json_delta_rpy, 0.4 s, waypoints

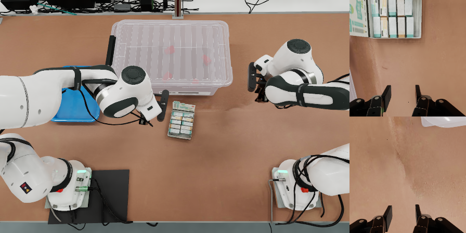R 347 -359 152, 0 0 -100, 99 -13 0, 42. L 244 150 162, 0 1 -100, -99 16 0, 42. Camera -82 21 1040, 35 1 -94, 0 -100 -1

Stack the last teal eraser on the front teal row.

{"right": {"position": {"x": -0.1, "y": 0.0, "z": 0.0}, "rotation": {"roll": 0.0, "pitch": 0.0, "yaw": -0.1}}, "left": {"position": {"x": 0.9, "y": -2.8, "z": 1.3}, "rotation": {"roll": 0.0, "pitch": 0.2, "yaw": 0.0}}}
